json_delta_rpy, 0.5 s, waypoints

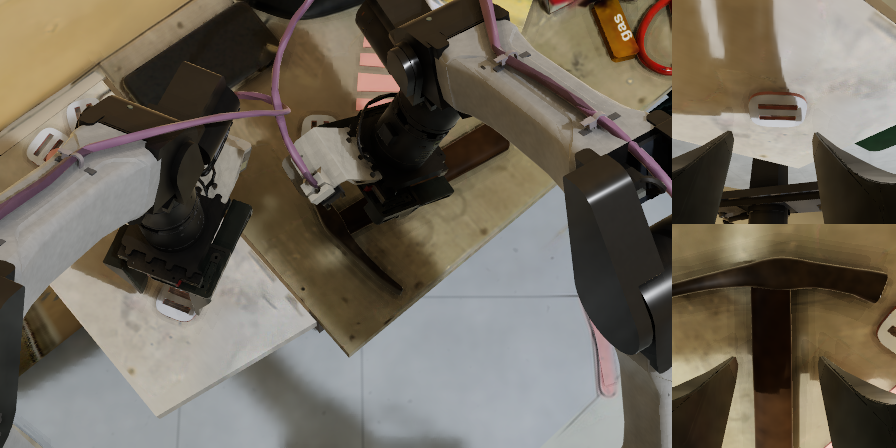R 324 -37 32, -24 40 -89, 85 52 0, 60. L 219 174 34, -4 1 -100, -36 -93 0, 58. Camera -16 13 882, 34 0 -94, 0 -100 0

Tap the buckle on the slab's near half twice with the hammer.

{"right": {"position": {"x": -4.0, "y": -6.0, "z": -12.0}, "rotation": {"roll": -0.6, "pitch": 1.0, "yaw": -0.4}}, "left": {"position": {"x": 74.3, "y": 63.7, "z": 42.0}, "rotation": {"roll": -6.2, "pitch": -14.5, "yaw": 16.7}}}
